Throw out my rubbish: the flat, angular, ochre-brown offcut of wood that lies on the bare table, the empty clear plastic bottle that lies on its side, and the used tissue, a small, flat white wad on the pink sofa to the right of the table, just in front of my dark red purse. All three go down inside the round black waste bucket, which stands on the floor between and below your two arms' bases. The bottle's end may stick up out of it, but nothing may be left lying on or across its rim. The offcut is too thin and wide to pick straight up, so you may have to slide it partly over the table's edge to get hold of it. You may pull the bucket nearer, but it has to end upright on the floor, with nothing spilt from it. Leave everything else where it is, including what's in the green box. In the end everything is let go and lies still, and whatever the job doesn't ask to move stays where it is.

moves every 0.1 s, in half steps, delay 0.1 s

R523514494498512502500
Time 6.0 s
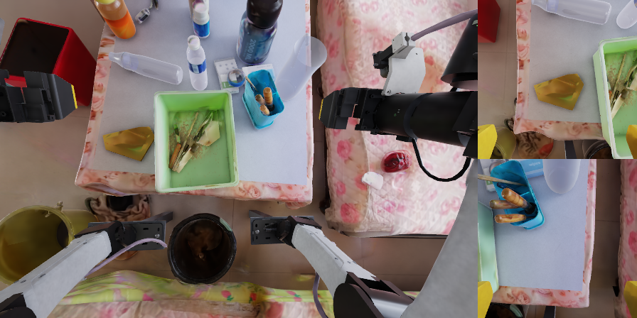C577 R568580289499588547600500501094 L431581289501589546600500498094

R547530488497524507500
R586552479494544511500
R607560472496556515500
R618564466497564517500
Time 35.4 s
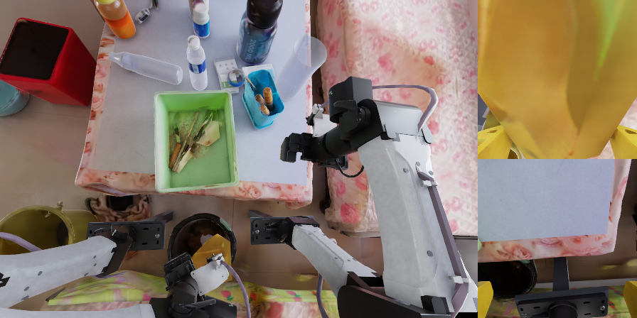C577 R562620272500600498599499488093 L488643191497599486547489412070

L490638453488456510490
L489644473489462510490
L488648492489468510490
L489648498489474510490
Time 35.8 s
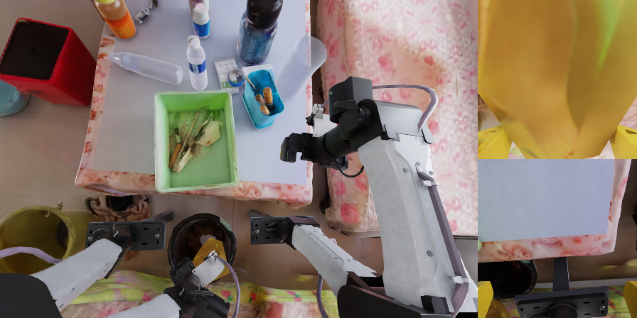C577 R562620272500600498599499488093 L488669183499598479563484424070

L490624502491478510490
L492600503493482509490
L502550502495486505490
L510516500496490501490
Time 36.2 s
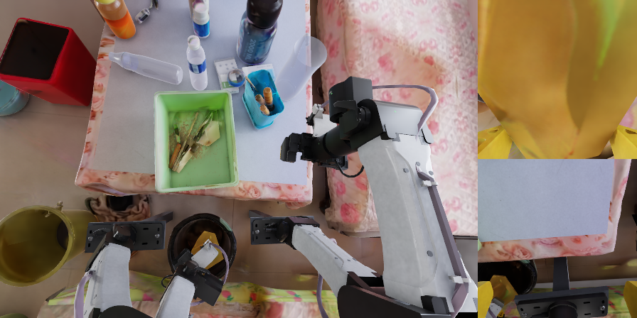C577 R562620272500600498599499488094 L484692183495597476570486430070

L519494495495492497490
L523492494495494495490
L522492496495494495490
L522492496497496494490
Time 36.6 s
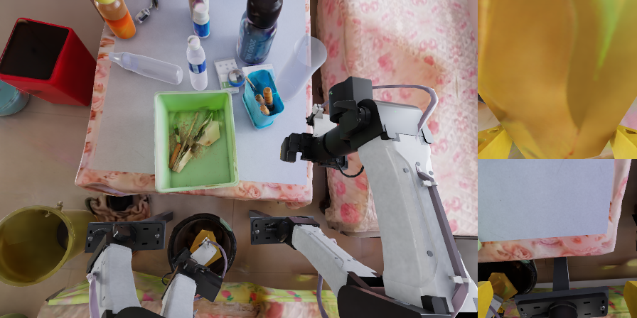C577 R562620272500600498599499488094 L483693183494597475571486431070

L519492495497496496490
L517494493
L515494493
L515494493
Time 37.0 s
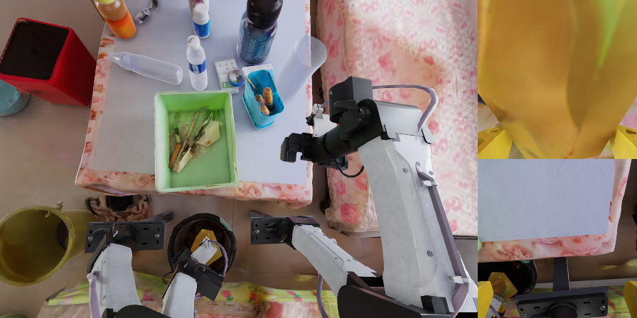C577 R562620272500600499599499488094 L484693183495597475572486433070

L513494494
L512494496
L508494497
L506496497
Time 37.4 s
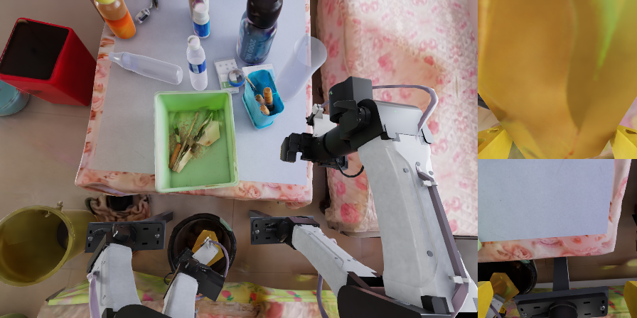C577 R562620272500600499599499488094 L486693183496596474573484433070

hold
hold
hold
L498528498
L498558498
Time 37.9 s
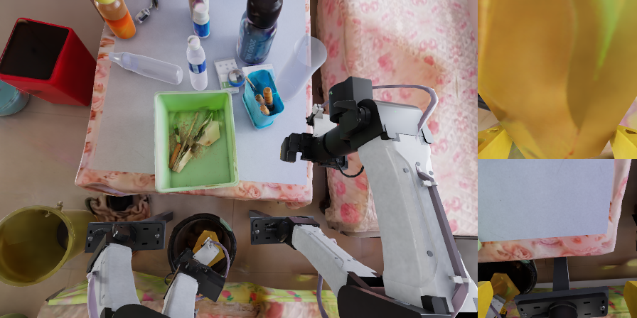C577 R562620272500600499599499488094 L487692182498596473572483433070

L488608504
L472642513506500509490
L466660516506500511490
L468660515506500511490
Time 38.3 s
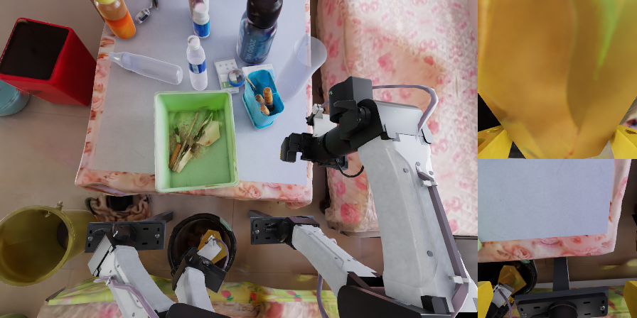C577 R562620272500600499599499488094 L489709181501596471572479434070

L472658513506500509490
L472654513505500507490
L470632513503500508490
L468612517505500507490
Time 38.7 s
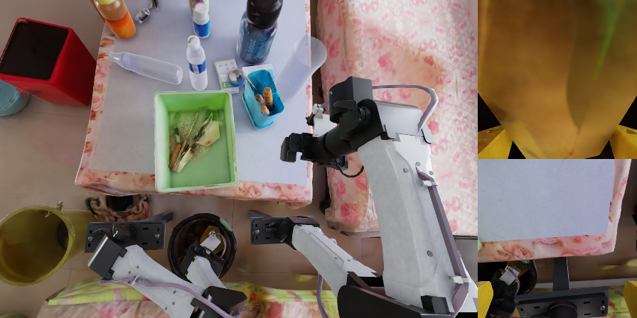C577 R562620272500600499599499488094 L489734181500596472572481434070

L468590515503500506490
L470580515
L466554516505500507490
L462534516505502507490
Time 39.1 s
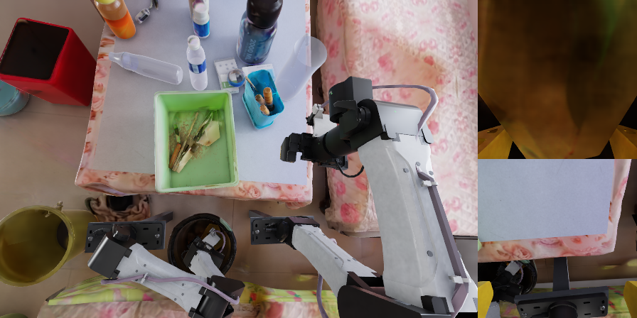C577 R562620272500600499599499488094 L490747181500596472572480434070

L465518518505500507490
L463518518505500507490
L461516521505500507490
L461516521505500507490
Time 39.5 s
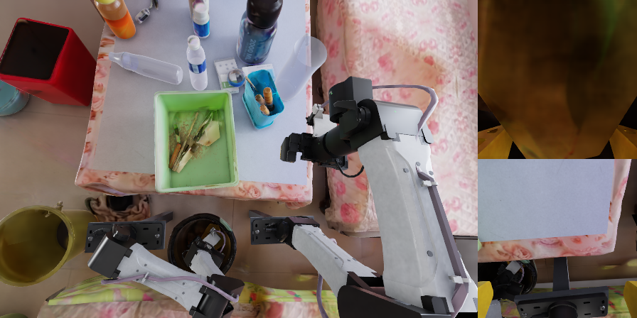C577 R562620272500600499599499488094 L490749181500596472572480434070

L466514518505500507490
L481508509
L492502503
hold
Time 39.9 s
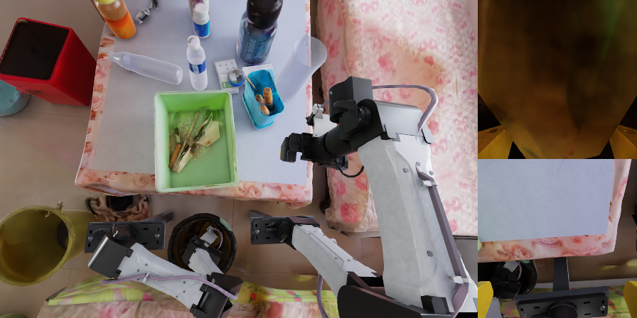C577 R562620272500600499599499488094 L486750182498596473573483434070

hold
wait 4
L498500502500500500514
L498500502500500500513
L498500502500500500511
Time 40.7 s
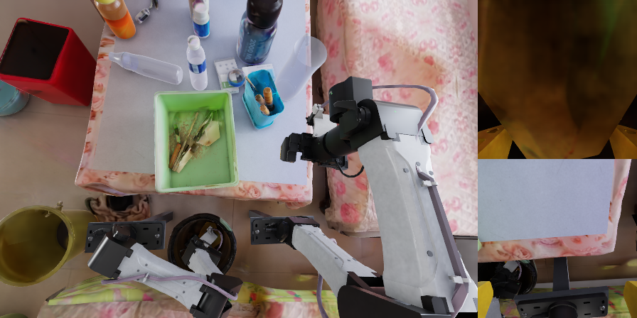C577 R562620272500600499599499488094 L486750182498596473573483434076

hold
hold
hold
hold
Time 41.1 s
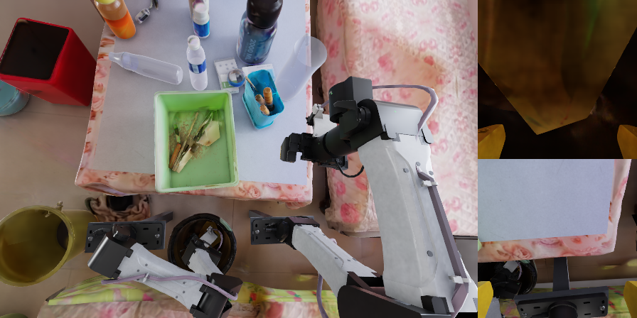C577 R562620272500600499599499488094 L486750182498596473573483434081

hold
hold
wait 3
L506470499
L512440496
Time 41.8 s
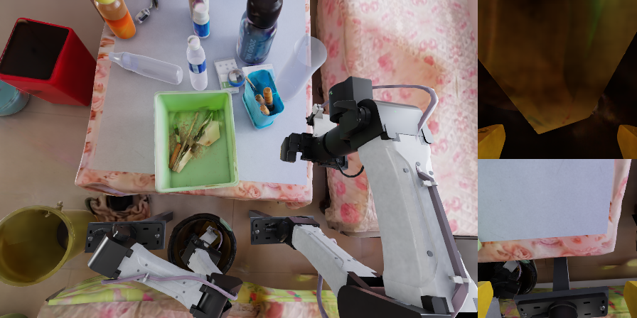C577 R562620272500600499599499488094 L485750183497596473573484433081

L521398490
L547366478494502491500
L554340473494502489500
L543326479494502491500
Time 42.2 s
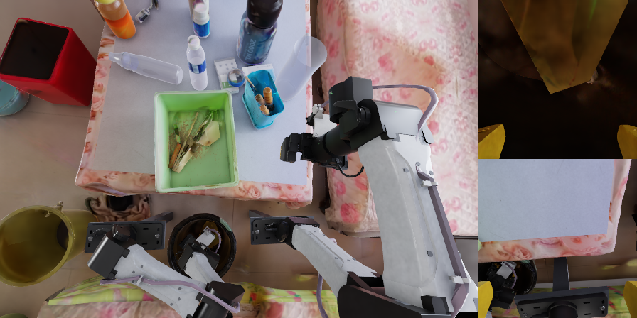C577 R562620272500600499599499488094 L483735184494597475573487433081

L534320484494502491500
L532320485494502489500
L534320486498506486500
L534320486500512486500
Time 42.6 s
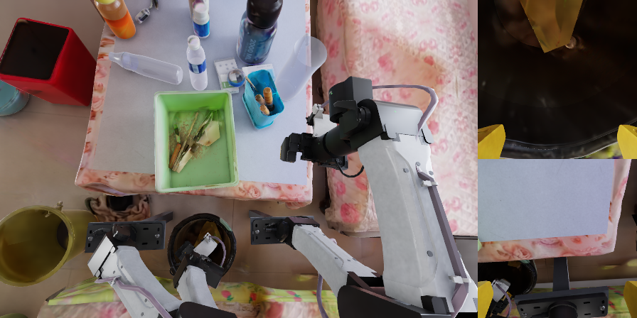C577 R562620272500600499599499488094 L484706184492597476573489432081

L538320485501518484500
L538322485501520482500
L540320485500522478500
L550316482500524476500
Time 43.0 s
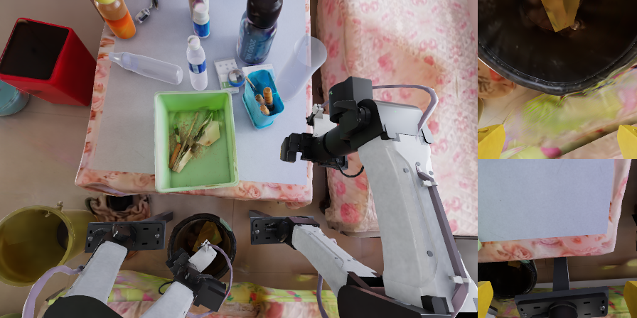C577 R562620272500600499599499488094 L482678186487597481569495427081

L550316498500526474500
L545318517500528476500
L538334555502530475500
L536346583504530475500
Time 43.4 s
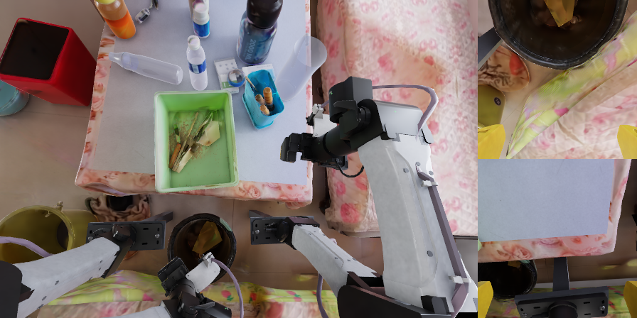C577 R562620272500600499599499488094 L483650188487598486559497420081

L530374617506532475505
L527396637506536475505
L520426655508540476500
L515444664509544478500
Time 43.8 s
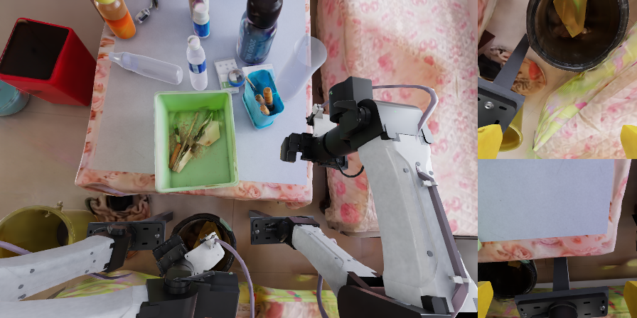C577 R562620272500600499599499488094 L484633208490599489554496416086

L504456670511546482500
L497460673513548484500
L484466673514548487500
L472470671514548489500
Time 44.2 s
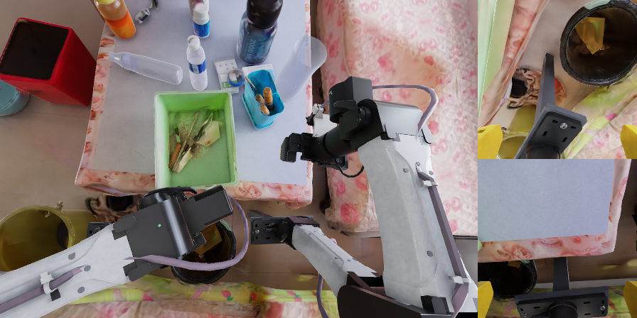C577 R562620272500600499599499488094 L483628236495600492546495411086

L460472671519550491500
L454472670521550490500
L441474666523550490500
L430476662525548492500
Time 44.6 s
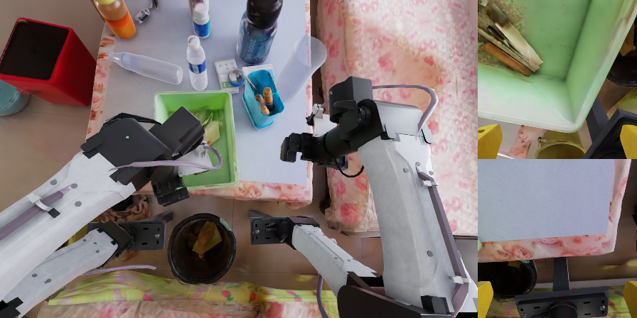C577 R562620272500600499599499488094 L475628264498600498534498406086

L419478656525546492500
L412478653525546494500
L409480649523544494505
L411480647523544492505
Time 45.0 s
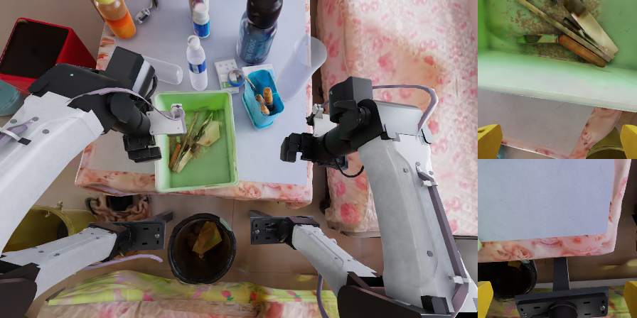C577 R562620272500600499599499488094 L459629289501600508520507402087

L413480646523544490500
L413480646524542488500
L415478648526540487500
L416478650526540487500
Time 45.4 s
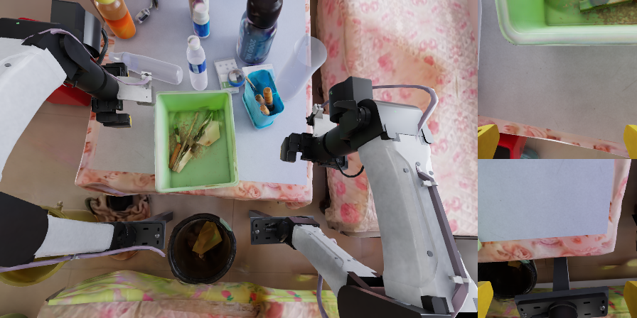C577 R562620272500600499599499488094 L441630312505599514507514401090

L420486653529540489500
L424498653529538489500
L445528645526538487500
L463552642526538487500
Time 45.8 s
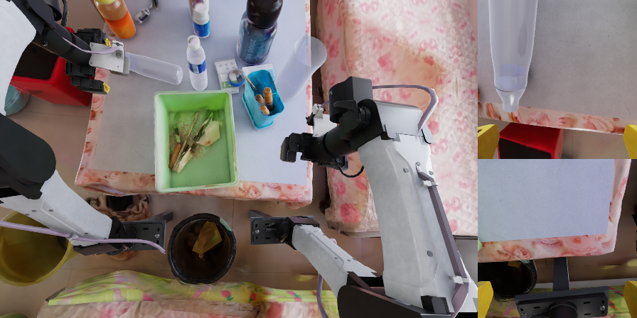C577 R562620272500600499599499488094 L425634337511596524493525403090

L491562615524534488500
L510560594522528488500
L516520556519520491500
L512486536517512493500
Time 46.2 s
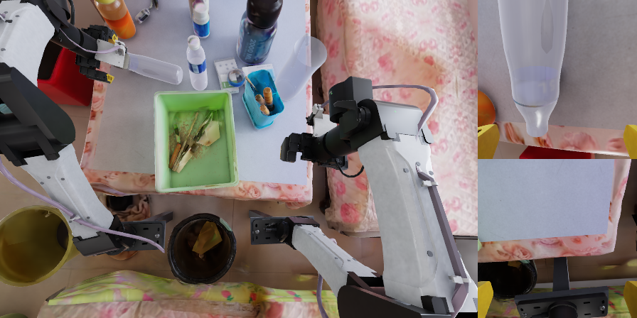C577 R562620272500600499599499488094 L421650353519594528480532407090

L508464525513508494500
L508462521511504494500
L505464519511504494500
L506474513509502494500
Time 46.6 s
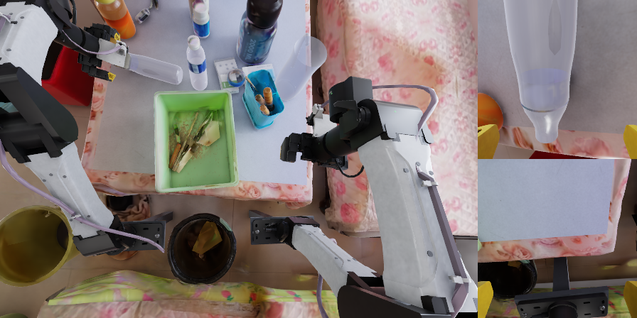C577 R562620272500600499599499488094 L422650355520593531478535409090

L506478511507502495500
L504482510506502497500
L501484508
L500492502
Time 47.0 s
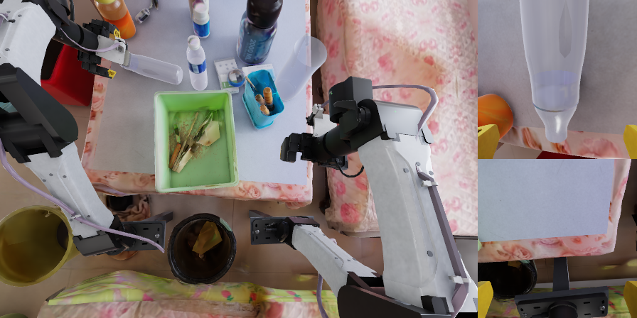C577 R562620272500600499599499488094 L423647357523591533478538410090

hold
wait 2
L502520510500500500491
L506542523500500500491
L511568531498500500495
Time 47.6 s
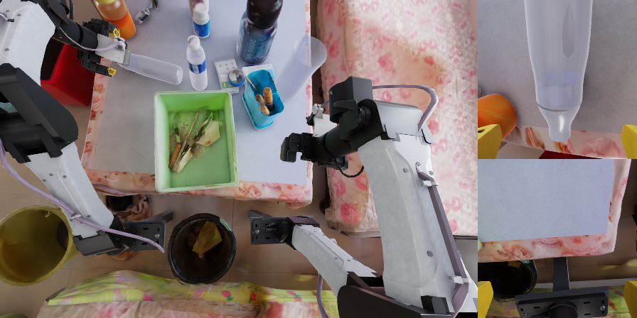C577 R562620272500600499599499488094 L423647358523591534477539411084

L515592530
L522592523
L526580524
L526556522
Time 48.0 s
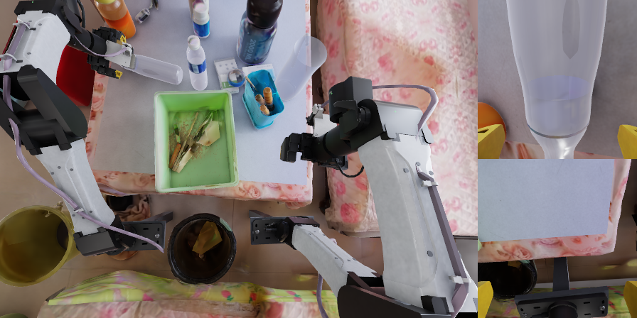C577 R562620272500600499599499488094 L423658362524591533477539411082

L519544519
L512530512
L509524507
L509520505
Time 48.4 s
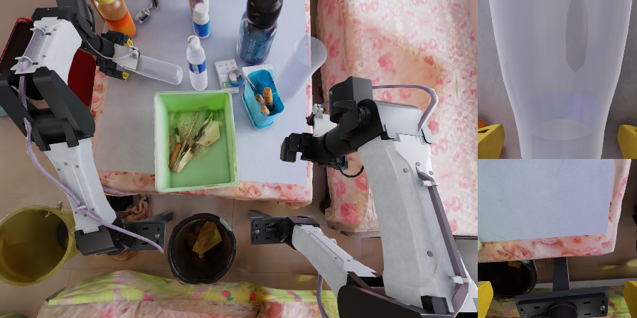C577 R562620272500600499599499488094 L425663364524591534477539411082

L509518505
L509518503
L509520503
L508518501
L504514499
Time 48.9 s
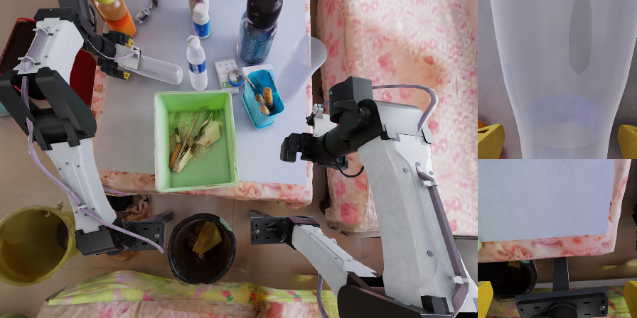C577 R562620272500600499599499488094 L426664365524591534478539411082

L500506500
hold
hold
hold
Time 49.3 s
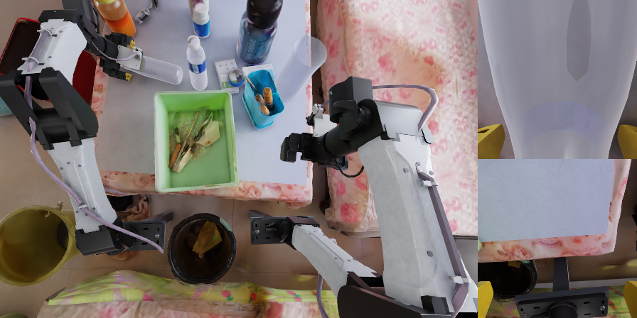C577 R562620272500600499599499488094 L427665365523591533478538410082

L498502500500502500460
L498502500500502500460
L500500498500502500460
L500500498500502500460
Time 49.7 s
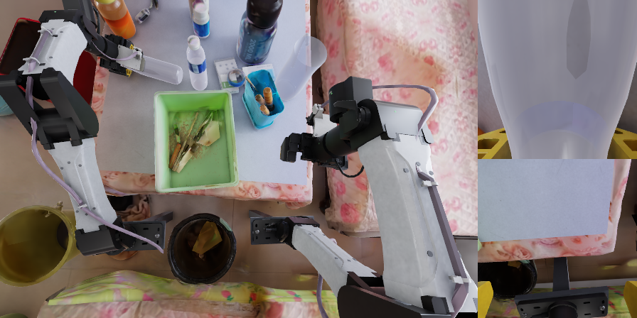C577 R562620272500600499599499488094 L426665365523591533478538410054

L499500496500502500460
L500500498500502500460
L491470485
L484440476
L475394462
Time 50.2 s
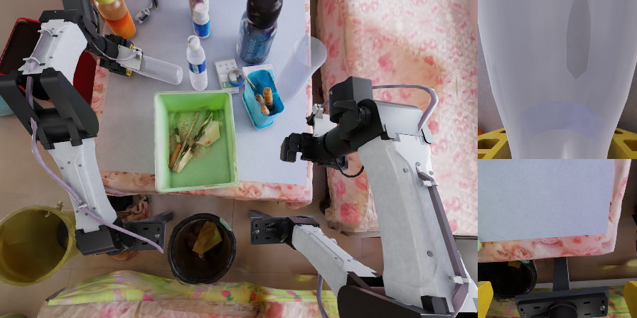C577 R562620272500600499599499488094 L427665365523592533477538410054

L472346456
L464300457512498502490
L464274455518498501490
L480288430514496502490
